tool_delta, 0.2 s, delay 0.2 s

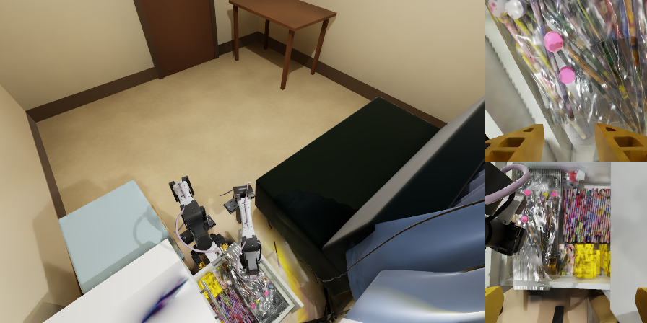R -124 1008 292, 31 88 -37, -77 0 -64, 94. L 41 1270 329, 4 100 -7, -95 1 -32, 36. Camera 1636, 0 78 63, 100 0 0

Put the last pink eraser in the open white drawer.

R500500500500500500500 L509502480499505500501
